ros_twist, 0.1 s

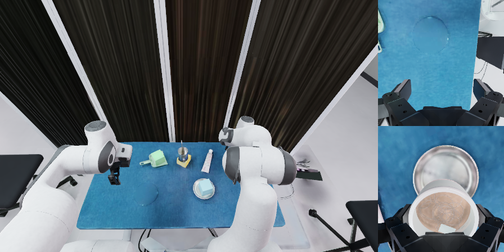R 581 -382 105, -2 0 -100, -40 -92 1, 83. L 330 257 311, 0 -1 -100, -100 -4 0, 85. Camera -112 -38 1089, 70 -3 -71, -2 -100 3

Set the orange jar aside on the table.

right_twist: {linear: {x: -0.097, y: 0.100, z: 0.049}, angular: {x: -0.01, y: 0.01, z: 0.21}}
right_gripper: {position: 0.043}
left_twist: {linear: {x: 0.000, y: 0.000, z: 0.000}, angular: {x: 0.00, y: 0.00, z: 0.00}}
left_gripper: {position: 0.085}
